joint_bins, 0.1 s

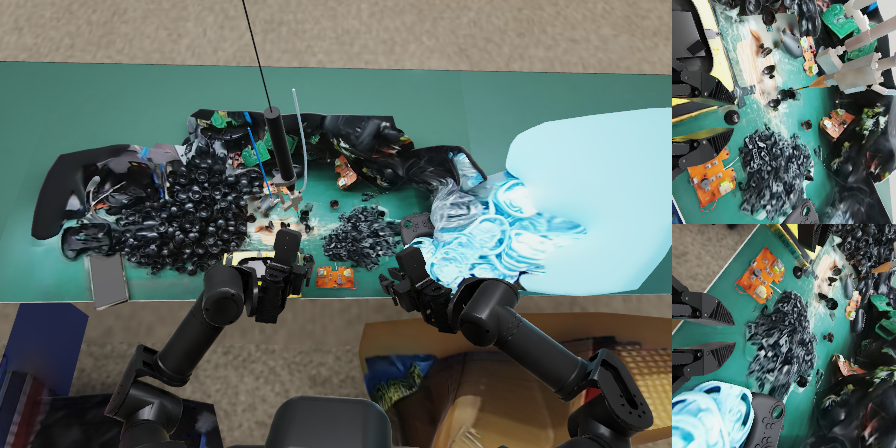R joints -50 -60 58 -118 -85 46 -23, 497 -140 25, 57 40 -72, 57 -82 0, 19. L joints -35 27 -30 -111 91 66 64, 528 73 46, 67 -21 -72, -29 -96 1, 28. Camera 36 -5 1150, 47 0 -88, 1 -100 1

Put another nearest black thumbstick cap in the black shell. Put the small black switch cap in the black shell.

129 126 128 128 130 126 131 51 128 128 127 130 125 127 125 72
